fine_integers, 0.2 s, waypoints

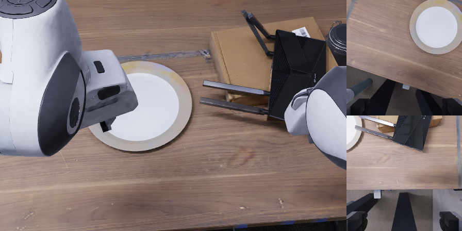R 328 -252 307, 2 -1 -100, -2 -100 1, 78. L 372 160 294, 2 0 -100, 31 -95 1, 78. Camera 20 40 879, 54 -5 -84, -9 -100 0
32790,-25165,30686,31276,-277,245,7800,37202,15967,29396,30962,4894,257,7789

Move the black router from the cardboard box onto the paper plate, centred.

32790,-25165,30686,31276,-277,245,7800,39935,11275,28602,30497,7036,-28,7789
